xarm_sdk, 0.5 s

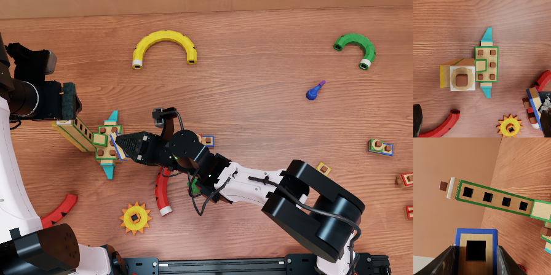R 280 212 174, 35 92 -16, 22 -24 -95, 31. L 315 322 284, 29 -9 -95, -1 -100 9, 89. Camera 19 24 908, 34 1 -94, -2 -100 -1
right.set_servo_cartesian([279.8, 211.8, 174.1, -99.3, -16.7, -18.2])
right.set_gripper_position(283)
left.set_servo_cartesian([315.4, 322.3, 284.4, 174.7, -17.1, 0.8])
left.set_gripper_position(820)

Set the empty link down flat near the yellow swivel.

right.set_servo_cartesian([296.4, 161.2, 190.8, -104.5, 3.7, -18.6])
right.set_gripper_position(0)
left.set_servo_cartesian([306.3, 252.5, 301.3, 152.5, -23.8, 12.0])
left.set_gripper_position(824)
